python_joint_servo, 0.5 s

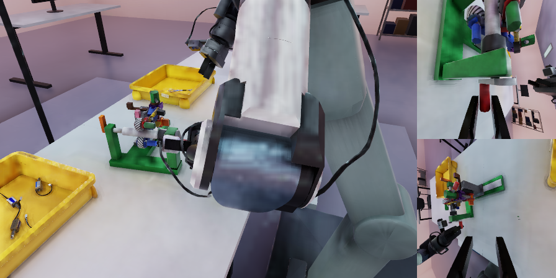R joints -69 -97 82 -132 -77 17 -30, 288 -173 205, 25 56 -79, 1 -82 -58, 36. L joints -4 55 -55 -117 100 -19 96, 216 82 95, 64 -63 -43, 7 -50 86, 18. Camera -87 676 538, 33 -77 -54, -92 -39 -1
right.servo_j([-1.212, -1.699, 1.436, -2.298, -1.344, 0.297, -0.528])
right.gripper.move(0.036)
left.servo_j([-0.074, 0.967, -0.954, -2.046, 1.737, -0.338, 1.671])
left.gripper.move(0.018)

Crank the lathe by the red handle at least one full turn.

left.servo_j([-0.051, 1.029, -0.947, -2.031, 1.523, -0.347, 1.432])
left.gripper.move(0.000)
